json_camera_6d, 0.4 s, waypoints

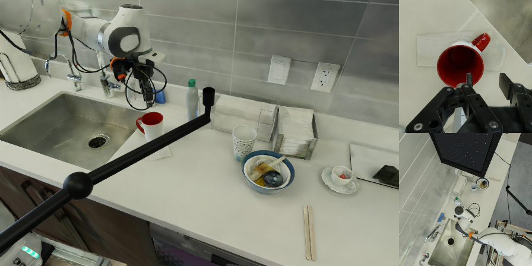R -203 -123 1000, 1 76 65, -38 -60 70, 41. Camera 722, -1 -76 -65
{"arm": {"position": [-0.203, -0.123, 1.000], "rotation": [-0.924, 0.252, -0.288, -0.383, -0.597, 0.705], "gripper": 0.041}}

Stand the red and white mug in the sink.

{"arm": {"position": [-0.201, -0.068, 1.051], "rotation": [-0.946, 0.213, -0.245, -0.325, -0.609, 0.724], "gripper": 0.042}}
